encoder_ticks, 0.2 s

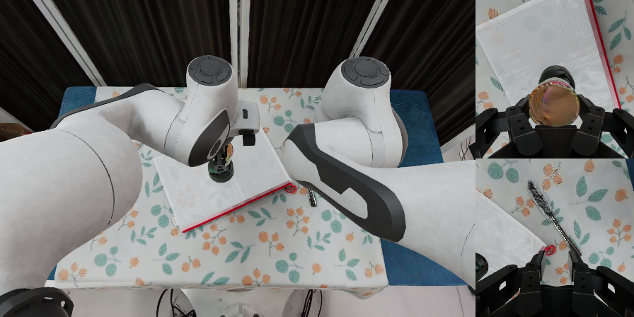R joints 14 3 -3 -135 0 137 -7, 495 -151 167, 0 -1 -100, -44 -90 1, 30. L joints 18 14 -36 -128 12 139 15, 517 81 138, 0 0 -100, -100 -6 0, 54. Camera 200 31 873, 38 1 -93, 2 -100 0
2206,2079,2017,515,2048,3609,1964,30,2248,2207,1640,591,2185,3626,2219,54

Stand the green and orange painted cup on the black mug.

2206,2079,2017,515,2048,3609,1964,30,2251,2204,1642,579,2185,3636,2218,14
